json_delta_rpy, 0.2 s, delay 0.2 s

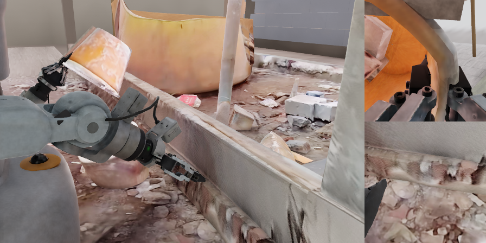R 422 -214 274, 80 13 -59, 16 -99 0, 92. L 257 407 483, 71 4 71, -69 -19 70, 10. Camera 128 -768 611, 41 85 -32, 90 -44 1

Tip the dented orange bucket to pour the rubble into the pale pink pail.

{"left": {"position": {"x": -21.4, "y": 0.5, "z": 4.6}, "rotation": {"roll": 0.3, "pitch": 0.1, "yaw": -0.2}, "grip": 0.00}}
